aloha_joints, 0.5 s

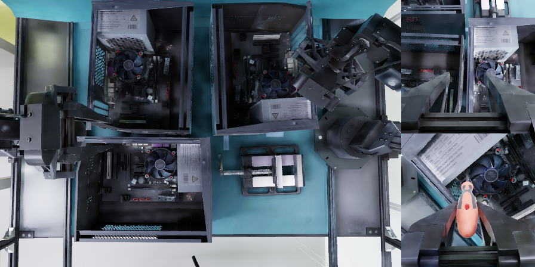R joints -38 -19 22 4 90 -92, 139 -266 232, -10 0 -99, 59 81 -6, 21. L joints 1 -42 25 -1 60 0, 2 186 353, 0 -71 -71, -100 -1 1, 41. Camera -19 14 830, 5 -2 -100, -1 -100 2
[0.020, -0.726, 0.433, -0.016, 1.055, 0.005, 0.58, -0.668, -0.331, 0.390, 0.069, 1.572, -1.608, 0.30]

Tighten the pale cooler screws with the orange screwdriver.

[0.020, -0.726, 0.433, -0.016, 1.055, 0.005, 0.60, -0.661, -0.336, 0.398, 0.071, 1.563, -0.688, 0.00]
